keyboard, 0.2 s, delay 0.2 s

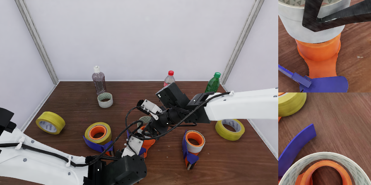R 39 479 367, -57 77 29, 46 0 89, 77. L -5 525 271, 38 55 75, 88 2 -47, 37. Camera 575, 0 63 77, 100 0 0

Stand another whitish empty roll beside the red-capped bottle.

R> d14 r11 w24 e2 x6 L> z29
